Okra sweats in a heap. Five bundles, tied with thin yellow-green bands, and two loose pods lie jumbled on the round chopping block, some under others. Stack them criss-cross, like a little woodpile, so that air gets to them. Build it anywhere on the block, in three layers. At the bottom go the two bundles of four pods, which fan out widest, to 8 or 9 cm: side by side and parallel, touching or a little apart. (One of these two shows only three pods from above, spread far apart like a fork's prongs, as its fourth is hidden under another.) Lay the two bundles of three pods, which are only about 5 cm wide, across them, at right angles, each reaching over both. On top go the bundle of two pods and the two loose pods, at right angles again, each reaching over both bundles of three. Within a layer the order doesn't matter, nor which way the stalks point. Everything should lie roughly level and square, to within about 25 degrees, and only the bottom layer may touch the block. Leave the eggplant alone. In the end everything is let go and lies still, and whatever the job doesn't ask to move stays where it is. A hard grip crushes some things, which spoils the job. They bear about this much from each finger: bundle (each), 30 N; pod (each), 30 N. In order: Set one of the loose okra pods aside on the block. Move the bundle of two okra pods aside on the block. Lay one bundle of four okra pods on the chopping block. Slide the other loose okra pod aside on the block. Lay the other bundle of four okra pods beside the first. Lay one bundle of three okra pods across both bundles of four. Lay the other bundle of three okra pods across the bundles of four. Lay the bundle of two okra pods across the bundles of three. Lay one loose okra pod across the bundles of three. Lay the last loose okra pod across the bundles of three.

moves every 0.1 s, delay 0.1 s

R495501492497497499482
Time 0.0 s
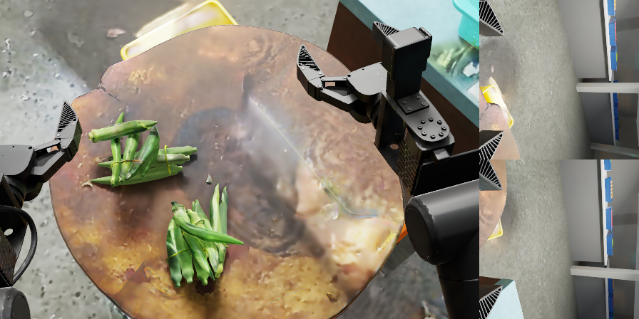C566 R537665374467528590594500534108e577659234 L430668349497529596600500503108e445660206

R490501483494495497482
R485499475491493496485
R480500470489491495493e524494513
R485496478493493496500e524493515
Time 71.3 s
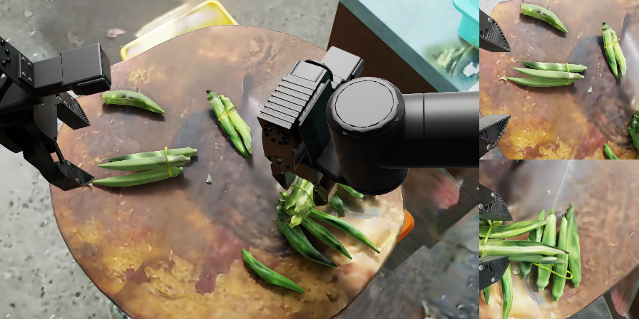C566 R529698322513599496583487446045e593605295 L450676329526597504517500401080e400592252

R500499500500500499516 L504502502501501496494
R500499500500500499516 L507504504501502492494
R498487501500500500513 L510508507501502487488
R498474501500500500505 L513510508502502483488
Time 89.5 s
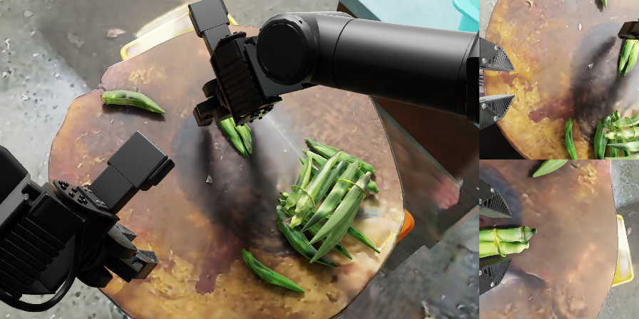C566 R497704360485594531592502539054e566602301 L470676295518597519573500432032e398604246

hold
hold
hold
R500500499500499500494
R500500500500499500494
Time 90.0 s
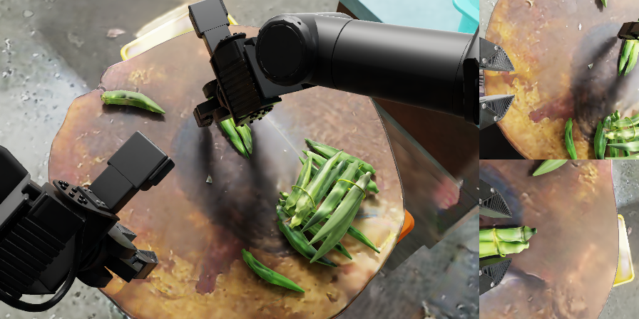C566 R497704360485594531592502539053e566602301 L470676295518597519573500432032e398604246

R500500500500500500488
R500499501500500500488
R500499501500500500488
R499499500500500500488
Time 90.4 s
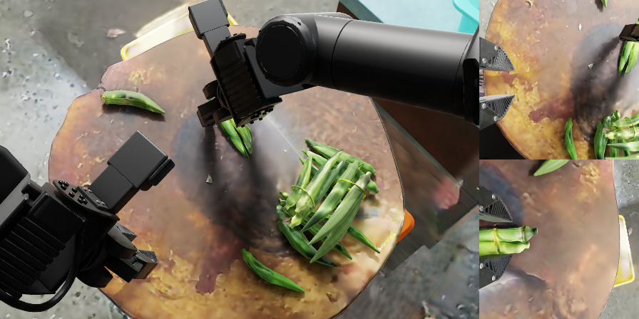C566 R498704360485594531592502540037e566602301 L470676295518597519573500432032e398604246

R499500500500500500488
R500500500500500500488
R500500500500500500488
R500500500500500500494
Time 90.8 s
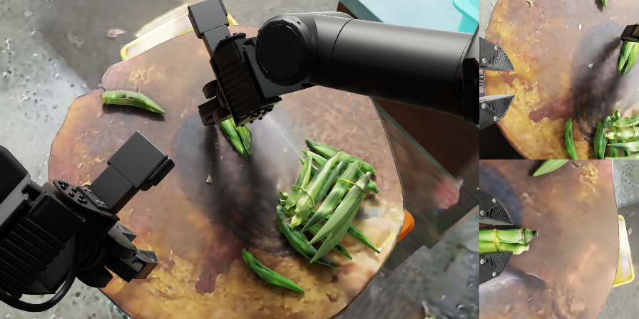C566 R498704360485594531592501540035e566602301 L470676295518597519573500432032e398604246

R500500500500500500494
R500486500500500500494
R500473500500500500504
R499455503
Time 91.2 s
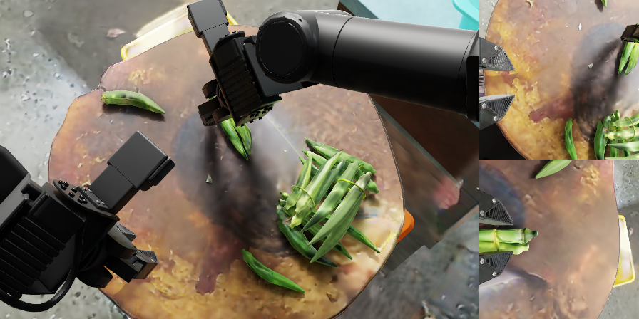C566 R498700360486594530592501540035e567599301 L470676295518597519573500432032e398604246

R499445502
R498463503
R499487504e504500500
Re502506499
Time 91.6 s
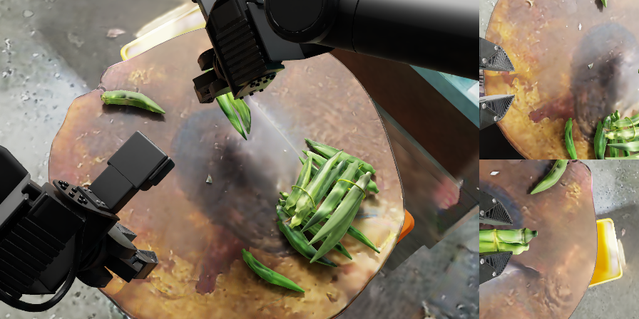C566 R497686360485594531592501540035e571593302 L470676295518597519573500432032e398604246

hold
hold
hold
hold
hold
